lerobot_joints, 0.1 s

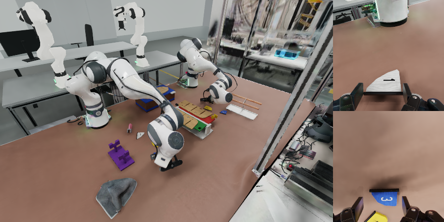R joints 14 49 -5 -82 17 102 17, 562 -364 29, -52 14 -85, -25 -97 0, 66. L joints -73 62 52 -100 -37 76 -149, 328 340 35, -79 30 -54, 43 90 -12, 65. Camera 1050 -716 775, -63 52 -58, 64 77 0
{"right_j1.pos": 14.0, "right_j2.pos": 48.7, "right_j3.pos": -5.4, "right_j4.pos": -82.3, "right_j5.pos": 17.1, "right_j6.pos": 101.7, "right_j7.pos": 17.1, "right_grip.pos": 78, "left_j1.pos": -72.6, "left_j2.pos": 62.2, "left_j3.pos": 52.3, "left_j4.pos": -99.8, "left_j5.pos": -37.2, "left_j6.pos": 76.4, "left_j7.pos": -148.5, "left_grip.pos": 77}

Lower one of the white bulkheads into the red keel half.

{"right_j1.pos": 14.0, "right_j2.pos": 48.7, "right_j3.pos": -5.4, "right_j4.pos": -82.3, "right_j5.pos": 17.1, "right_j6.pos": 101.7, "right_j7.pos": 17.1, "right_grip.pos": 78, "left_j1.pos": -77.6, "left_j2.pos": 56.5, "left_j3.pos": 52.5, "left_j4.pos": -97.2, "left_j5.pos": -26.0, "left_j6.pos": 75.6, "left_j7.pos": -130.3, "left_grip.pos": 64}
